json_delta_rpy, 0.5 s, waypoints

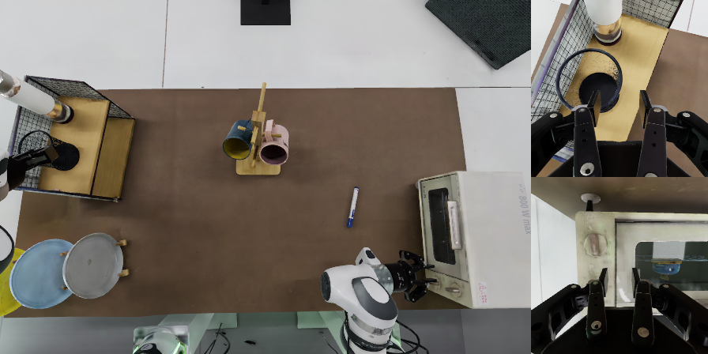R 301 -476 126, 0 -96 -27, 100 0 -1, 35. L 637 546 290, 55 14 -82, 25 -97 0, 45. Camera 479 12 882, 15 -1 -99, -2 -100 1

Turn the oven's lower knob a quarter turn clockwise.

{"right": {"position": {"x": -34.7, "y": -0.5, "z": -41.2}, "rotation": {"roll": -4.8, "pitch": -1.0, "yaw": -1.2}}, "left": {"position": {"x": 0.2, "y": -0.1, "z": 0.0}, "grip": 0.51}}
